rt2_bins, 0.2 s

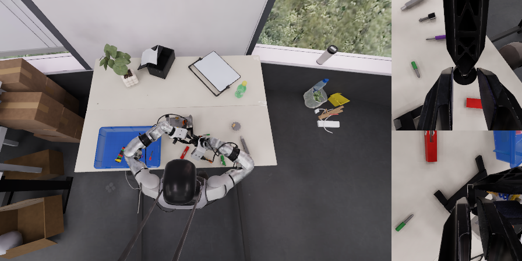R 238 -30 149, 23 56 -80, 27 75 60, 9. L 243 -14 147, -26 -75 -61, -94 34 -3, 22. Camera 19 -43 1053, 30 0 -95, 3 -100 1

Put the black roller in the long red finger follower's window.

0 129 128 128 129 128 128 255 128 128 128 128 128 129 224
